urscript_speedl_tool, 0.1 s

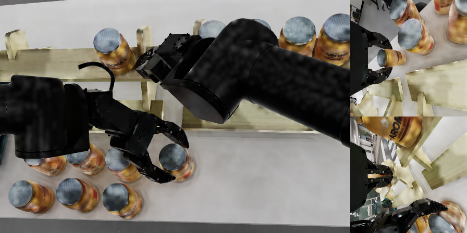R -197 701 401, -56 70 45, -63 0 -78, 0. L -149 793 212, 46 87 -20, 40 0 92, 65. Camera 853, -18 92 36, 98 19 0

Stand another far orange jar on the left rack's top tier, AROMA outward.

speedl(in_tool([0.000, 0.000, 0.000, 0.00, 0.00, 0.00]), a=5) # right
rq_move(255) # right
speedl(in_tool([-0.072, -0.003, -0.134, 0.00, 0.00, 0.00]), a=5) # left
rq_move(117) # left
